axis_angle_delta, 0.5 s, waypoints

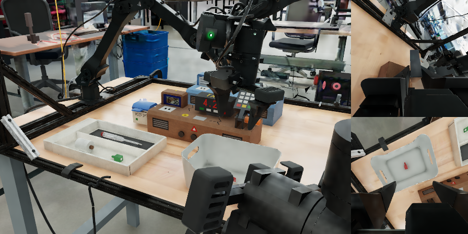R -203 -165 151, -8 7 -99, 38 92 4, 79. L -4 -126 156, -50 -76 -43, -66 1 75, 18. Camera -844 -372 426, 81 45 -38, 49 -87 -1

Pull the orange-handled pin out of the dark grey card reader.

right position: 9.1 -1.1 3.1; rotation: 0.15 0.35 -0.93 46.4; gripper: 8.0
left position: 0.0 0.0 0.1; rotation: 0.46 -0.82 0.35 0.8; gripper: 0.0
